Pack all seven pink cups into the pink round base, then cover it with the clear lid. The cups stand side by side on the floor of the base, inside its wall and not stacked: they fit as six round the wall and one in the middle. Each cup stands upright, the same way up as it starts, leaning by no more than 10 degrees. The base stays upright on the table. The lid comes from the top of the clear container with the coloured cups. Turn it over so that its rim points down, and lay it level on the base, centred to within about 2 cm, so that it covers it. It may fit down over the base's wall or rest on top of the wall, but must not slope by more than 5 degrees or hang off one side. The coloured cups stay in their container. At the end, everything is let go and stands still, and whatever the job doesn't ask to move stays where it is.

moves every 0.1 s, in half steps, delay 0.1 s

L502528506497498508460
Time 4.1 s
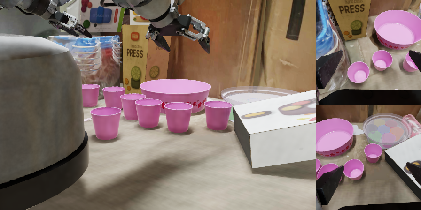C515 R513518430546560566583498444102e437440306 L440513502564557551563500422102e320441415

L505556514493496517460
L509570515494494519460
L511570515494494521460e530550542
L511572513492494519467e526546550
L513568515494496519480
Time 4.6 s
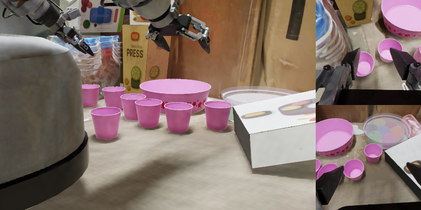C515 R513518430546560566583498444102e437440306 L440528506552568551566505425042e326450420

L509566513494496519492
L509554511495496514500
L507544509497498512500e519524539
L504526504497498506500e501512540
L504520504499500506500
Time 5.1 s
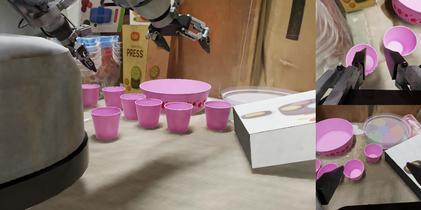C515 R513518430546560566583498444102e437440306 L442541509541577549568511427028e334459428

L502524502499500508500
L502524502499500506500
L502520502496498504500e503508532
L502518502497498506500e499506536
L502516504501502506500
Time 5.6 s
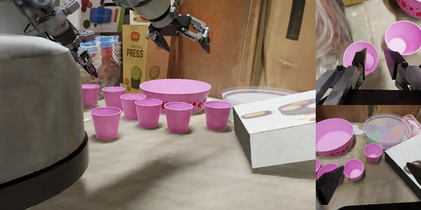C515 R513518430546560566583498444102e437440306 L442546510536580548568512428028e335461433

L504516502498500504500
L498518502
L502508502e500502520
L500506498e496500518
hold
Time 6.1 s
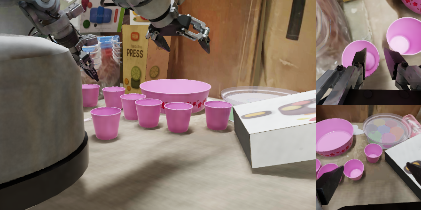C515 R513518430546560566583498444102e437440306 L443549510534581547568513428028e336463437

hold
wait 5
L500518500
L500532498500500502500
L498536494
L501526494e500502522
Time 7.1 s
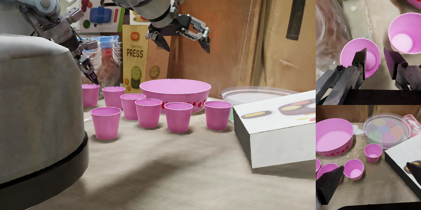C515 R513518430546560566583498444102e437440306 L442553511533581548568515428028e337463439

L502522496e498500526
L500518498
L502518496
L500516498
L502516498e500500518
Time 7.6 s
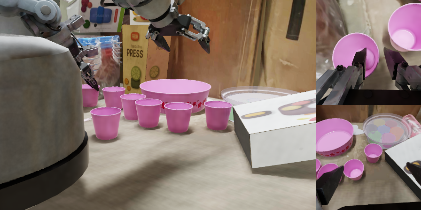C515 R513518430546560566583498444102e437440306 L442558510533581548568515428028e337463442

L502516496e500500522
L500510500
L500506498
hold
hold
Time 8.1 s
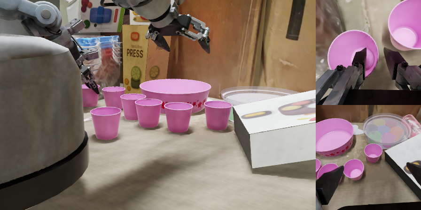C515 R513518430546560566583498444102e438441307 L443560510533581548568515428028e337464445

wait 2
R503524516497500506460 L500500500500500500472
R507550534491498515460 L500500500500500500472
R510558545491496517460 L500500500500500500483
R514556547493498515460
R512558545491498517466 Le494496521
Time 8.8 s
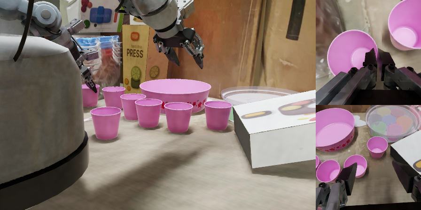C515 R515528435539568562584503445056e443449312 L443561510533581548568515428005e337463445

R510558547491498517478e562552545 L502480500e488492525
R512558547491498517492e570548544 L502460500
R512562543489496515500 L506444499
R513554539491496513500 L512434505
R509546537493498513500 L519426508502502498496e488490529
